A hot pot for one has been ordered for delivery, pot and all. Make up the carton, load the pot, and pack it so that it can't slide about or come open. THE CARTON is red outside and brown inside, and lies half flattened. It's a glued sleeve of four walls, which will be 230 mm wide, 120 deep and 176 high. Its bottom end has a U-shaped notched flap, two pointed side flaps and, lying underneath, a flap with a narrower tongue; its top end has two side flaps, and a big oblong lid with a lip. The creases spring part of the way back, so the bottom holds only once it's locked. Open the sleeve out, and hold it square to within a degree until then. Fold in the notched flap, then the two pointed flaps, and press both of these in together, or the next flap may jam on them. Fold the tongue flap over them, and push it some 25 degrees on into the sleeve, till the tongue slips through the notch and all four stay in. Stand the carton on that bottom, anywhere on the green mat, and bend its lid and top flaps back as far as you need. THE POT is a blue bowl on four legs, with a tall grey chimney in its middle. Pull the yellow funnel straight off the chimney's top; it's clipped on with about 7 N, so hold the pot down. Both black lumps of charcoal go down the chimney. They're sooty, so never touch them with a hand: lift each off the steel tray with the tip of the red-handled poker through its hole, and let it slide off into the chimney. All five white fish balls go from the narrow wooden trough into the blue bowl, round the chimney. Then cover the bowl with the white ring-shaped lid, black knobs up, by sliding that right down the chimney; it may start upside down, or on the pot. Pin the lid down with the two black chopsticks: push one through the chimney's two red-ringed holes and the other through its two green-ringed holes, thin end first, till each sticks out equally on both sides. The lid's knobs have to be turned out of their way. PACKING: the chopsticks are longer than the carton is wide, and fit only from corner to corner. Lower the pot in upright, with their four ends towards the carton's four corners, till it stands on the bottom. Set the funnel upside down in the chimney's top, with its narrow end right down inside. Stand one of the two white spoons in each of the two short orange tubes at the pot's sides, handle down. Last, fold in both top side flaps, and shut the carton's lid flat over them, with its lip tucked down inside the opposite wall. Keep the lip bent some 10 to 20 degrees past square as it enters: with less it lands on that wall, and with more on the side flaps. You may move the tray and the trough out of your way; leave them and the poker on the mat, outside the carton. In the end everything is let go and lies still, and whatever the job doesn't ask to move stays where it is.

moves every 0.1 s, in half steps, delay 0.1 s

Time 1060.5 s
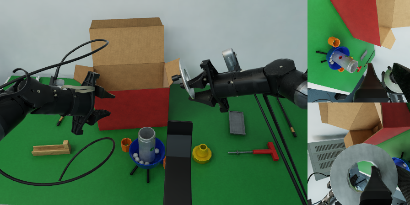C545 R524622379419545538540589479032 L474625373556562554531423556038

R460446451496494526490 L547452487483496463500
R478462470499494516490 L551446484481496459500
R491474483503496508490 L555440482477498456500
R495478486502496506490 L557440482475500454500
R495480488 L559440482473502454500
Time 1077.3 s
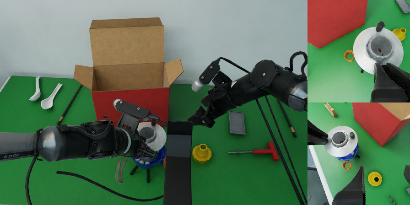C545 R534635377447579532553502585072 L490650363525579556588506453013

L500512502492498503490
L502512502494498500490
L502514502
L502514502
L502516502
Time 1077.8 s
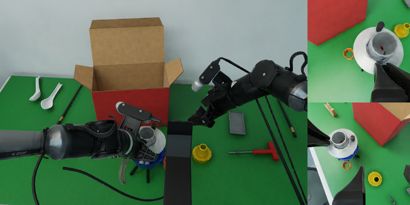C545 R534635377447579532553502585072 L490653362523581554588506453013

L500516502
L500516502
L500516502
L500518502
L502516502
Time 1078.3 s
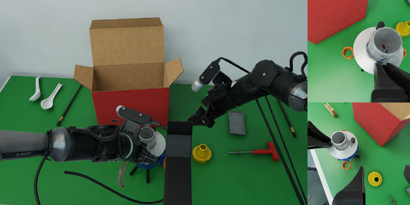C545 R534635377447579532553502585072 L490656362523581554588506453013

L502518502
L502518502
L502516502
L502516502
L502516502
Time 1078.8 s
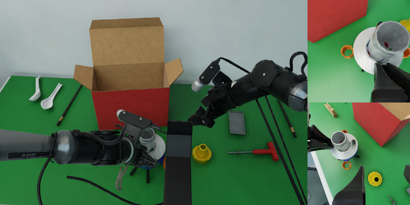C545 R534635377447579532553502585072 L490660363523581554588506453013

L502516502
L500516502
L500518502
L500516502
L500510502
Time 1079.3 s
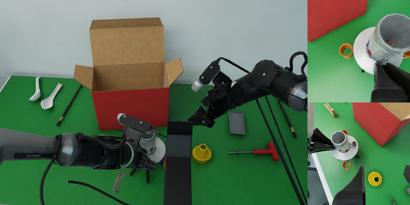C545 R534635377447579532553502585072 L490663363524581554588506453013

L498508500
L498506500
L498506500
L498506500
L498506500
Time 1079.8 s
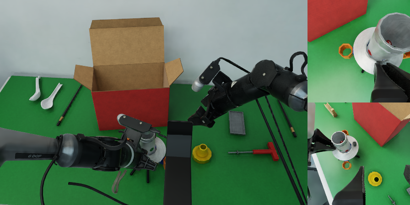C545 R534635377447579532553502585072 L490663363524580554588505453013

L498506500
L498506500
L498506500
L498506500
L498506500
L498506500
L498506500
L498506498
L500504498
L498506498
L498504500
L498506500
L498506500
L498506498
L498506498
L498504498
L498506500
L498506500
L498506500
L498506498498500500514
L498504498498500500510
L500504498498500500507
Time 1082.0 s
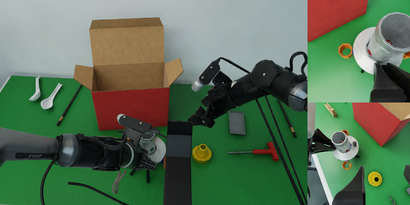C545 R534635377447579532553502585072 L490663363525581554588504453023

hold
hold
hold
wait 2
L493480490
L489462483
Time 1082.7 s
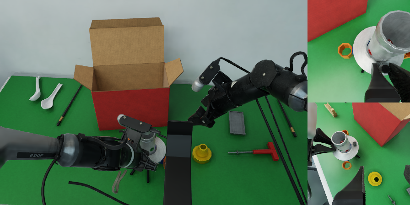C545 R534635377447579532553502585072 L490664363525581553588504453022

L471448484502498502500
L457442489502494502500
L440454504502490504500
L427466519502484504500
L416476530502482506500
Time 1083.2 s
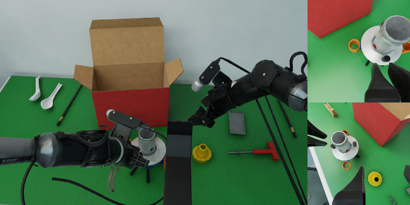C545 R534635377447579532553502585072 L481655362521581555590506457022

L439486520500486504500
L437492521498486504500
L429492523498482504500
L416492528498478506500
L437494519498484506500
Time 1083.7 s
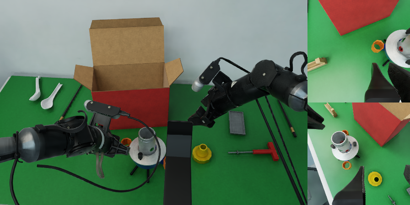C545 R534635377447579532553502585072 L469653367512582556594508467022

L437496519496482506500
L431498521494480506500
L418496526494476506500
L441492520496482504500
L441492522496482504500
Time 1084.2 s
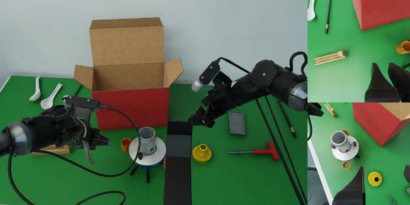C545 R534635377447579532553502585072 L452654371499585553598513482022

L436494525494480504500
L422500530490476505500
L443502520492482505500
L444506524488484503500
L438510529486484503500
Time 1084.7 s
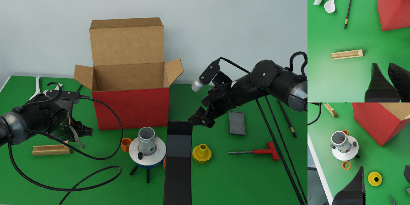C545 R534635377447579532553502585072 L440654376490587548599515495022

L426512535482482505500
L450508524488488503500
L454512531486492501500
L451516542484494499500
L449518548482494499500
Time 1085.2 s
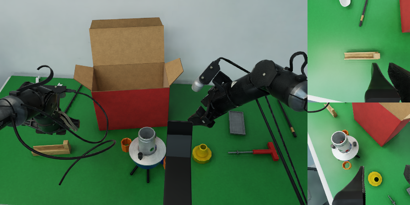C545 R534635377447579532553502585072 L427658382484591537599516502022

L458522555484498497500
L465526565484504497500
L473526566486506495500
L479526570488510495500
L485526573491512493500
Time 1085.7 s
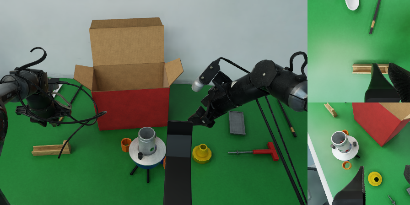C545 R534635377447579532553502585072 L420664395487595527599514499022

L490528579491514493500
L496518554496510494500
L500518554498512494500
L502522562500514494500
L503524572500516494500
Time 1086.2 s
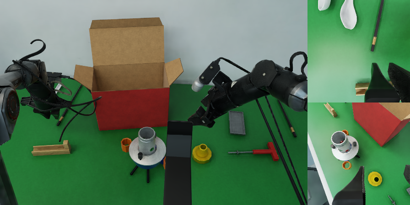C545 R534635377447579532553501585072 L418670409493597524599510490022

L504518554500512494500
L505514544500512496500
L507512540502510496500
L507510540502510496500
L506508534502508496500
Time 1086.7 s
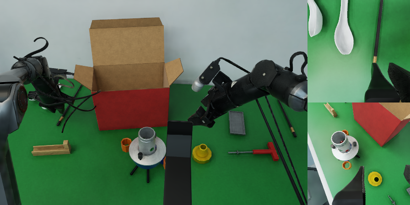C545 R534635377447579532553501585072 L419676419498597525598507481022

L506504528502506496500
L506502522502506498500
L505500520
L503500518502504498500
L505500518
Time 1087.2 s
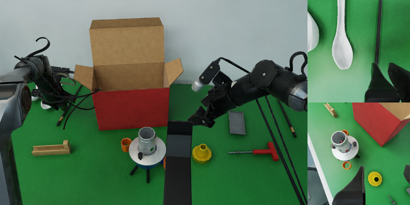C545 R534635377447579532553501585072 L420678424500597526597506478022

L505500518502504498500
L505498512
L505496508
L502494504
L502492504
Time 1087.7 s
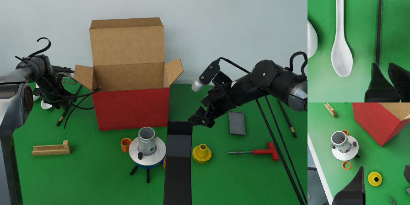C545 R534635377447579532553501585072 L420679426501596526597506476022

L502492502
L502494502
L502494502
L502492502
L502494502
L502494502
L502492502
L502494502
L502494502
L502494502
L502494502
L502494502
L502494502
L502496502
L502496500
hold
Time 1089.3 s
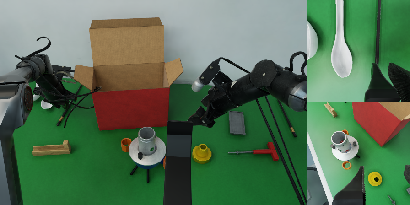C545 R534635377447579532553501585072 L420678426501596527597505476022

hold
L502516506
L503536514
L503542516
L503538516
L503528516
L503524518
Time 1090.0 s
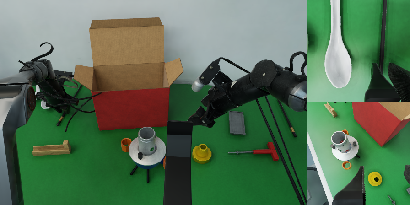C545 R534635377447579532553501585072 L420686427501597525597504477022

L505516516
L505508512
L504508506
L504510504
L506510504
L506508504
L506508504500500498478
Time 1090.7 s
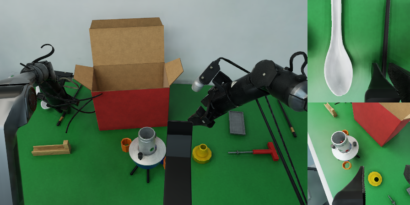C545 R534635377447579532553501585072 L420686428501597526597505477022

L506510504500502498478
L506510502500502500491
L504510500498502500494
L504510500498500500494
L504510500498500500494
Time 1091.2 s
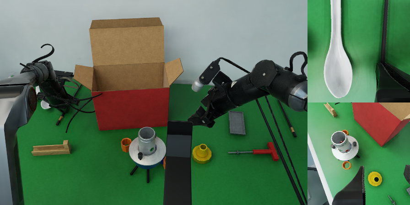C545 R534635377447579532553501585072 L420686429502596527597505476006

L504510500
L504510498
L504488498
L504466498
L504468498
L502474500
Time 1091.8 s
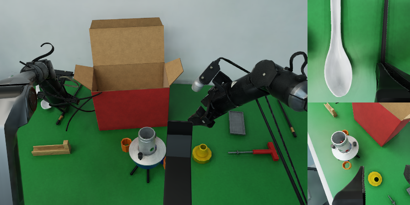C545 R534635377447579532553501585072 L420685428503597524597503476006

L500480504
L500484504
L500486504
L500486504
L500486504
L500486504
L500486504
L500486504
L500486504
L500488504
L500492502
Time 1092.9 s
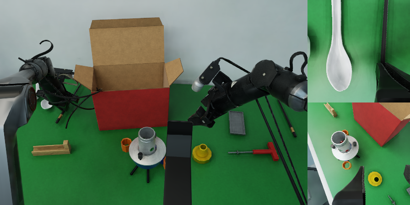C545 R534635377447579532553501585072 L420683429503597525597503476006

L502496500
hold
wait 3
L495476484500506502494
L490452469498510502495
L480450445496516502494
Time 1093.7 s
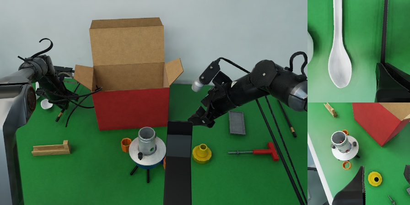C545 R534635377447579532553501585072 L421679428503596526597504475006

L473460428494522504494
L466474416494526504495
L478490439494518500494
L484490441496520500494
L485488433496522500494
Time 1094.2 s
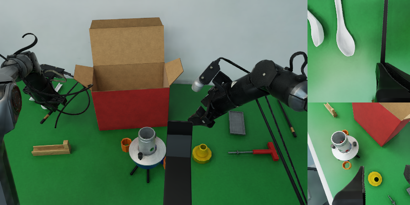C545 R534635377447579532553501585072 L416671415503597524592507462006

L484482417496528500494
L488488443498520498494
L490490441500522498495
L493490430500526498495
L495490424500530500495
